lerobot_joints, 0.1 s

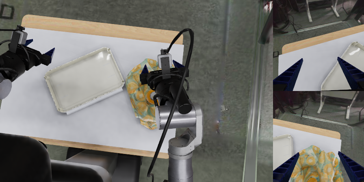R joints 3 -26 -5 -127 -34 66 -96, 408 -262 205, 72 22 -66, 28 -96 0, 103. L joints -2 18 -2 -117 22 60 93, 442 205 166, 72 -21 -66, -27 -96 2, 96. Camera 183 -201 1033, 14 2 -99, 12 -99 0
{"right_j1.pos": 2.9, "right_j2.pos": -26.1, "right_j3.pos": -5.5, "right_j4.pos": -126.7, "right_j5.pos": -34.3, "right_j6.pos": 66.2, "right_j7.pos": -95.8, "right_grip.pos": 100, "left_j1.pos": -2.2, "left_j2.pos": 18.1, "left_j3.pos": -2.4, "left_j4.pos": -116.5, "left_j5.pos": 21.5, "left_j6.pos": 60.2, "left_j7.pos": 93.2, "left_grip.pos": 93}

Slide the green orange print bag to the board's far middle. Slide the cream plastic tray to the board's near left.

{"right_j1.pos": 6.3, "right_j2.pos": -39.2, "right_j3.pos": -15.3, "right_j4.pos": -128.0, "right_j5.pos": -54.7, "right_j6.pos": 73.0, "right_j7.pos": -103.0, "right_grip.pos": 100, "left_j1.pos": -9.7, "left_j2.pos": 23.1, "left_j3.pos": -5.3, "left_j4.pos": -110.9, "left_j5.pos": 29.0, "left_j6.pos": 67.1, "left_j7.pos": 97.6, "left_grip.pos": 84}
